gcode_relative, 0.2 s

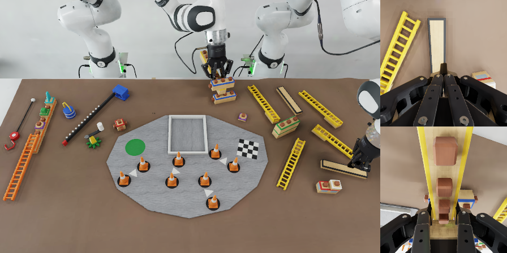R 221 126 65, 46 12 -88, -28 96 -1, 32. L 620 560 61, 0 0 -100, 95 -30 0, 0. Camera 1055 -45 890, -59 4 -81, 3 100 3

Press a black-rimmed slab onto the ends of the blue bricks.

T1 G91 G1 X0.1 Y0.2 Z0.4 A0.0 B-0.2 C0.1 S0.0
T2 G91 G1 X0.0 Y0.0 Z0.0 A0.0 B0.0 C0.0 S0.1
